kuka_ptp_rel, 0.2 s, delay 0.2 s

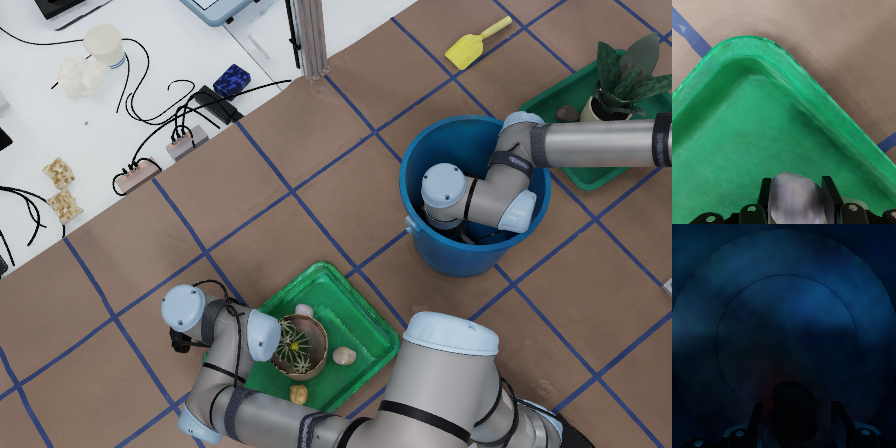R joints 123 -59 91 -116 -96 113, 468 55 55, -6 -14 -99, -98 -17 8, 50. L joints -59 -115 -101 -65 86 -18, 545 523 50, -13 -15 -98, 76 -65 0, 38. Camera 158 520 1454, 32 -20 -93, -61 -79 -4

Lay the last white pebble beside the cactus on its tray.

R: GRIP(49.6)
L: PTP_REL {A1 0.02, A2 0.01, A3 0.04, A4 -0.06, A5 0.00, A6 0.02}
L: GRIP(0.1)
